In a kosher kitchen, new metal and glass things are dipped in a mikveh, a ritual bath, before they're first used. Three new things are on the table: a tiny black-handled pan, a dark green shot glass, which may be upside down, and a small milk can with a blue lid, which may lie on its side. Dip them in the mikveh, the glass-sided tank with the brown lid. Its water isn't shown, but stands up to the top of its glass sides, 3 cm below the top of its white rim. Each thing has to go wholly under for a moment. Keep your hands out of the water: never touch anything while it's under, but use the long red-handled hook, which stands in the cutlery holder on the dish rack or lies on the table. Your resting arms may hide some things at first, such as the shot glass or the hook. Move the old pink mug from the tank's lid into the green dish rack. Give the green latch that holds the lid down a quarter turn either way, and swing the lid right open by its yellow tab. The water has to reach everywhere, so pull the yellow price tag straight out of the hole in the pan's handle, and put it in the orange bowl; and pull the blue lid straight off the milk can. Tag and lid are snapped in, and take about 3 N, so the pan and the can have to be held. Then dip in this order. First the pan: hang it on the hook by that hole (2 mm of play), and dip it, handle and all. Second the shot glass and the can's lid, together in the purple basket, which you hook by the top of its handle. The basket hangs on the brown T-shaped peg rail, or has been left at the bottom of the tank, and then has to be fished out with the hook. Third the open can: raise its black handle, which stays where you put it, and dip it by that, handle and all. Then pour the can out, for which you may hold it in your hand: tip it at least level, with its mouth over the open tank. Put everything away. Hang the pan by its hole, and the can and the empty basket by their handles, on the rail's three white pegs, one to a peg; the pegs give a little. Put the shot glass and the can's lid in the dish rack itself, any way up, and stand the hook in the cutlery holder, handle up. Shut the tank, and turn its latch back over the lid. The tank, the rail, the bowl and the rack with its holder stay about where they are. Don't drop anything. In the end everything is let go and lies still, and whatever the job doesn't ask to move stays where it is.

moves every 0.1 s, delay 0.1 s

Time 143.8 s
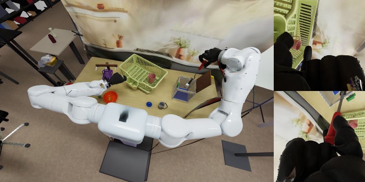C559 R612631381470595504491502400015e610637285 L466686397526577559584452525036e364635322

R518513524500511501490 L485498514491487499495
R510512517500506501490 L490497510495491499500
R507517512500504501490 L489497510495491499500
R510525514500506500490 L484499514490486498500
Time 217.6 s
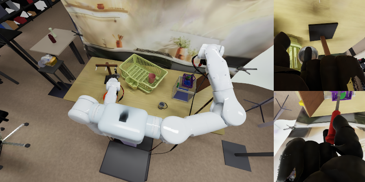C559 R619635394482592535412501453015e609625292 L450716405536591522448500585043e438703293

R503501500
R503500500
R503500500
R502500500
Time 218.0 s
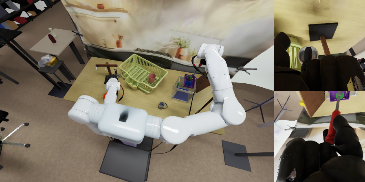C559 R619636394483592535412501453015e609625293 L450716405536591522448500585043e438703293

R502499500
R502499500
hold
hold
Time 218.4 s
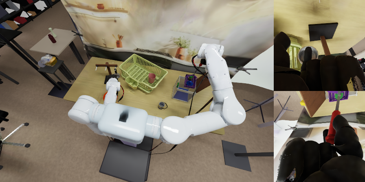C559 R619635394483592535411501454015e609625293 L450716405536591522448500585043e438703293

hold
hold
hold
hold
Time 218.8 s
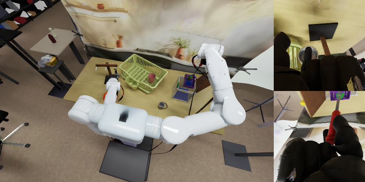C559 R619636394483592535411501454015e609625293 L450716405536591522448500585043e438703293

hold
hold
hold
hold
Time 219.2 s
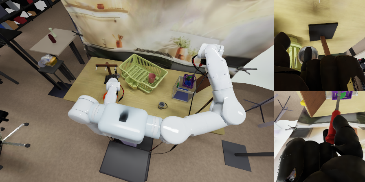C559 R619636394483592535411501454015e609625293 L450716405536591522448500585043e438703293

hold
hold
R500501499
R500503499
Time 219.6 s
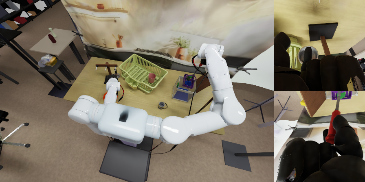C559 R619636394483592535411501454015e609625293 L450716405536591522448500585043e438703293

R500506499
R500508499501501500490
R500512498
R500515498
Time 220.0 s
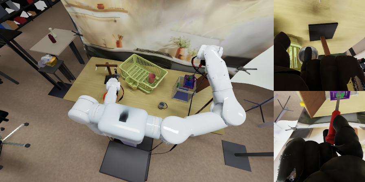C559 R620638394484592536411502455015e609626292 L450716405536591522448500585043e438703293

R500519499
R500522499
R500526499
R499528499
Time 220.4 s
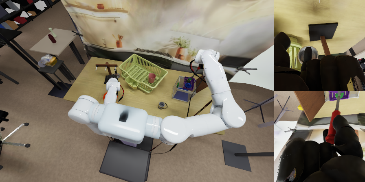C559 R620646394484592537411503455015e610629289 L450716405536591522448500585043e438703293

R499532499
R499534499
R499535498
R499535498
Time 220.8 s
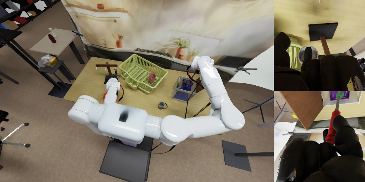C559 R620659394484592537411503455015e610632287 L450716405536591522448500585043e438703293

R499532498
R499527498
R500522499
R500513499e499509500
